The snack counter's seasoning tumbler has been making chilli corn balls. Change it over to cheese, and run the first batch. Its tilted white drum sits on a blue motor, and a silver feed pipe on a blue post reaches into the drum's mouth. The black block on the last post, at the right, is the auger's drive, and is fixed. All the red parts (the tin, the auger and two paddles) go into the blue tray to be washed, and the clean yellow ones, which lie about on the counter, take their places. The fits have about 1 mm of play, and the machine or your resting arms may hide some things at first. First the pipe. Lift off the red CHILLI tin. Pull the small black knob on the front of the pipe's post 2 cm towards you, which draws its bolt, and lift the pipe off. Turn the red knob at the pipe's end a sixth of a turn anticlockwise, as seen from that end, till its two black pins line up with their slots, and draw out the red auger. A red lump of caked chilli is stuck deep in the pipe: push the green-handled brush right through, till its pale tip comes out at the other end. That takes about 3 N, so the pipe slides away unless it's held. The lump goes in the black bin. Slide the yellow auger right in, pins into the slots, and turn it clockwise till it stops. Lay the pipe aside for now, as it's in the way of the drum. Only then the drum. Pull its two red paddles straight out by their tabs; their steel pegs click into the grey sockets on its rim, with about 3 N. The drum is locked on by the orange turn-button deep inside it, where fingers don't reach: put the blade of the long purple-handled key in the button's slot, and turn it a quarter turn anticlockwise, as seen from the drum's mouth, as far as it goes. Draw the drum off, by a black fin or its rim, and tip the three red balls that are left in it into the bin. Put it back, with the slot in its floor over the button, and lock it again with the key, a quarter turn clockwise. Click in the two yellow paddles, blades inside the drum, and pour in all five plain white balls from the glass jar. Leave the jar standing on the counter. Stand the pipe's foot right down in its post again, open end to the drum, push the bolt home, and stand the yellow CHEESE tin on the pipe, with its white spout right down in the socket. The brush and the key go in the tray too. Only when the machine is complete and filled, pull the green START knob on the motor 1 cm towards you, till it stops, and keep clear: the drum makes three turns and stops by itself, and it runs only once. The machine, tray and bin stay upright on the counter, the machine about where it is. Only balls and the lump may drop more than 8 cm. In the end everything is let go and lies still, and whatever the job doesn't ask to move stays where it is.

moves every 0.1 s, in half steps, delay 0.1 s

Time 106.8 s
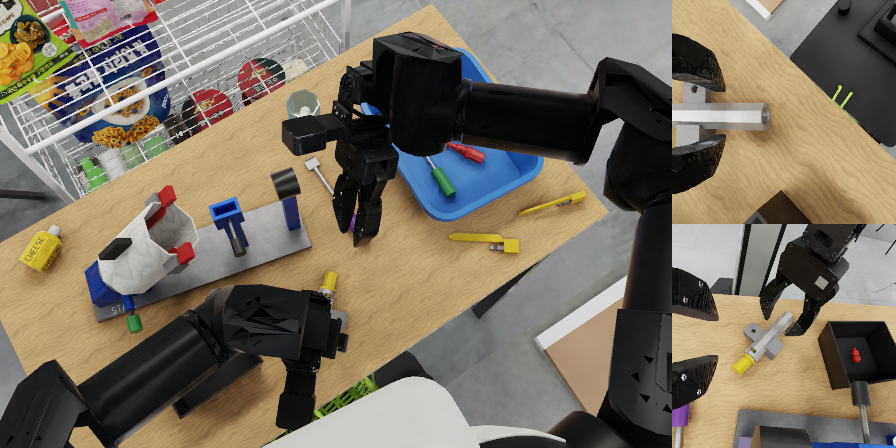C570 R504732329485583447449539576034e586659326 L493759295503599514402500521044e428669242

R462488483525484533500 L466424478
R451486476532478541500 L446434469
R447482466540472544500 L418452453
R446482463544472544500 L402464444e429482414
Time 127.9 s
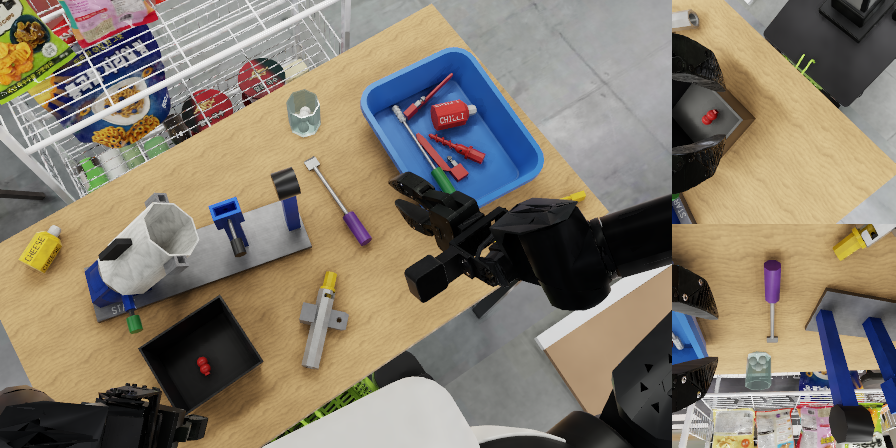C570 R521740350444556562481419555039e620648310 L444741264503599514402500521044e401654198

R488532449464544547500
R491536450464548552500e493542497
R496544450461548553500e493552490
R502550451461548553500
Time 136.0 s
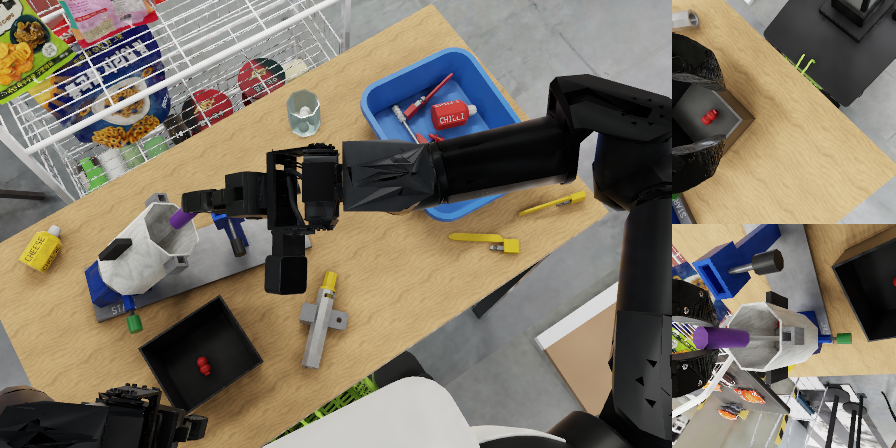C570 R446715335425564516434429475022e580659327 L444741264503599514402500521044e401654198

hold
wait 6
R498498499514486504490
R496498498525472507490
R498496499537460510490
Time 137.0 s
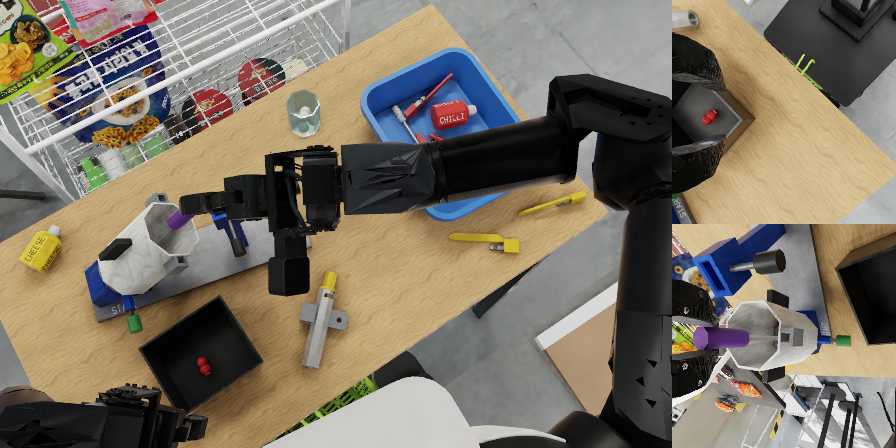C570 R446715335423562514438430465022e581659327 L444741264503599514402500521044e401654198

R496494498547450512490
R496494498551446514490
R498494499551446514490
R497494501548446515490
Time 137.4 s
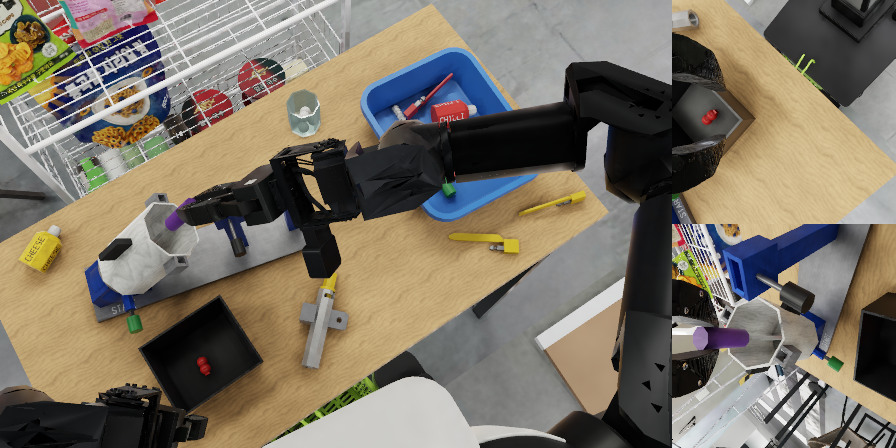C570 R444713334413549501471449419022e582655328 L444741264503599514402500521044e401654198

R496494500546446514490
R496494500547446512490
R494494499549444513490
R496494500544446513490e477508503
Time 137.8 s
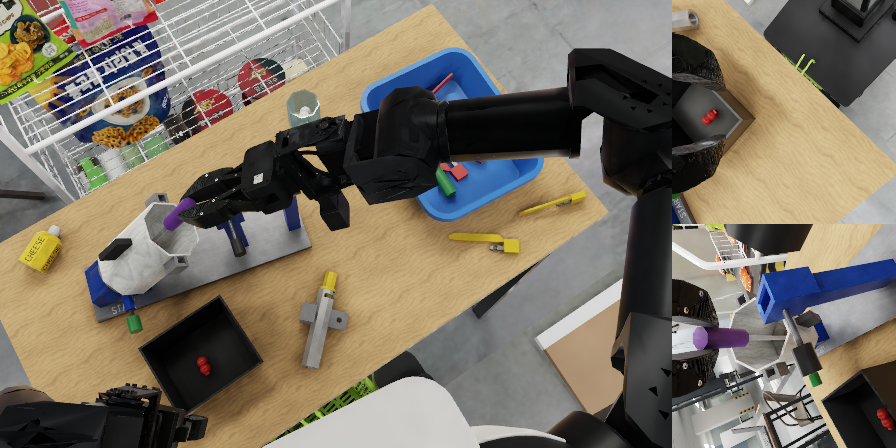C570 R444712333412543479514481403022e579653329 L444741264503599514402500521044e401654198

R496496500541452512490e473512501
R496496500529466509490
R496498500519476506490
R497498501509488504490
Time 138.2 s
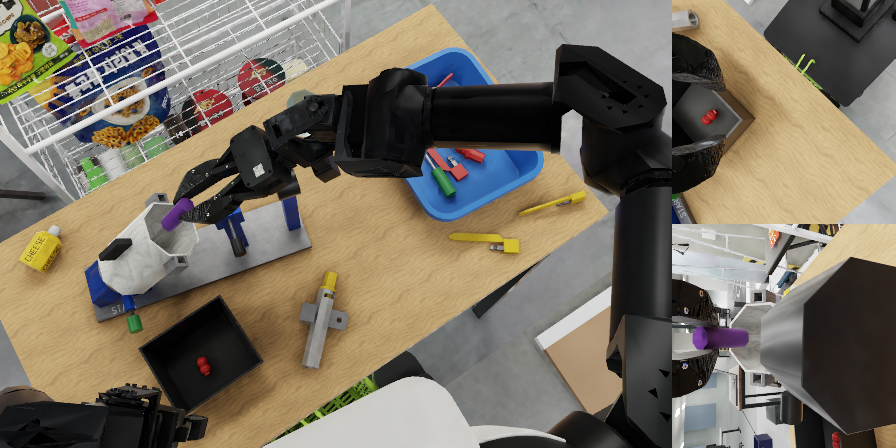C570 R443712332417544465541505409022e575654329 L444741264503599514402500521044e401654198

hold
R500498500494508499490
R499498502488516497490
R512484503492510499490
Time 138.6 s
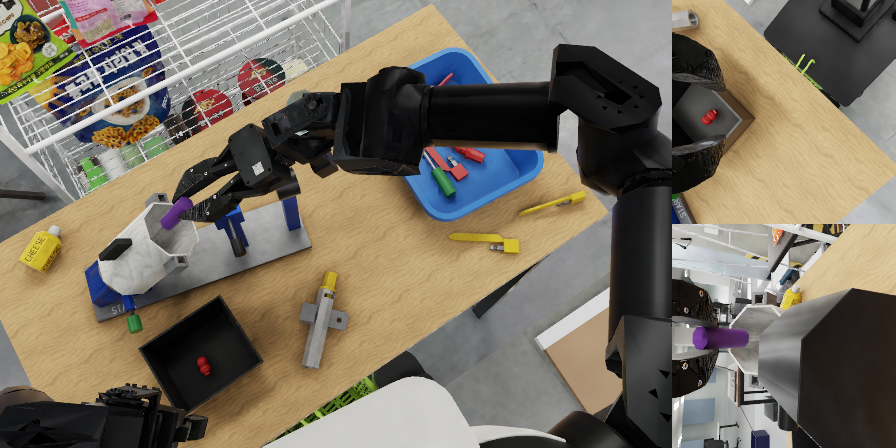C570 R443712333416544468536501407022e576653329 L444741264503599514402500521044e401654198

R522470505
R529456513
R535446515
R544428519501500498490
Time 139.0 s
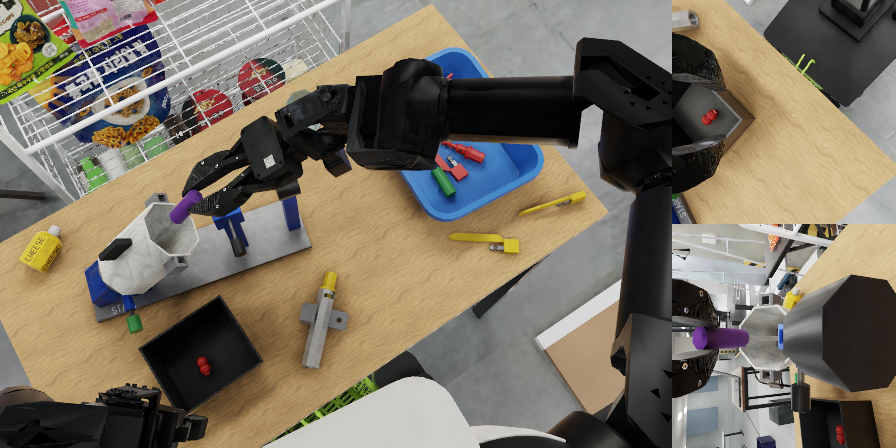C570 R449705335416544468536500407022e582650329 L444741264503599514402500521044e401654198

R552416521
R546414520503500499490
R541428516
R527448508503500499490
